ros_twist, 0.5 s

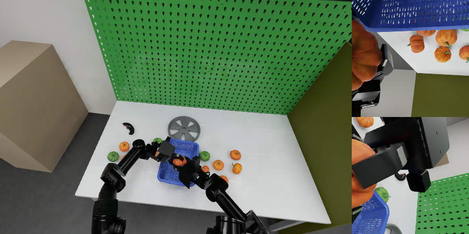R 437 -18 231, 62 75 -24, 71 -66 -25, 83. L 424 -38 231, -25 -90 -35, 0 -36 93, 83. Camera -78 -29 1280, 64 4 -76, 10 -99 3

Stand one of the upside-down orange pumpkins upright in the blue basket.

right_twist: {linear: {x: -0.009, y: -0.006, z: 0.002}, angular: {x: 0.01, y: 0.00, z: 0.00}}
right_gripper: {position: 0.100}
left_twist: {linear: {x: 0.000, y: 0.003, z: 0.001}, angular: {x: 0.00, y: 0.00, z: 0.00}}
left_gripper: {position: 0.073}
